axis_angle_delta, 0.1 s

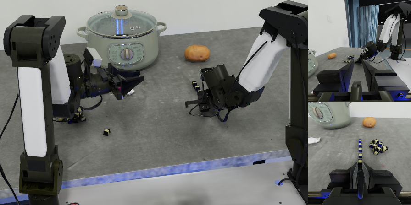R 359 -165 14, 82 3 -57, 3 -100 0, 12. L 291 49 159, 20 -98 0, -98 -20 -1, 26. Camera -756 208 748, 83 -16 -53, -19 -98 0

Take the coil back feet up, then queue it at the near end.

right position: 0.0 0.0 -0.1; rotation: 0.03 -0.48 -0.88 0.4; gripper: 0.0
left position: 0.0 0.0 0.0; rotation: -0.25 -0.97 0.08 0.1; gripper: 2.6
